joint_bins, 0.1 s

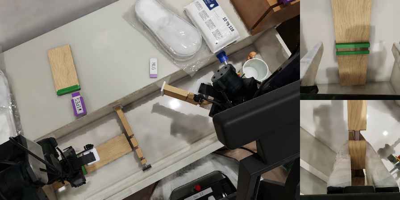R joints 36 112 -46 -25 -14 -22, 297 -106 14, 23 21 -95, 71 -70 1, 18. L joints 12 126 -52 -15 -21 98, 284 362 -99, -5 -19 -98, -100 -4 6, 98. Camera 251 119 762, 17 -7 -98, -40 -92 0

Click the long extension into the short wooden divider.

128 128 128 128 128 128 0 130 131 128 126 127 130 255
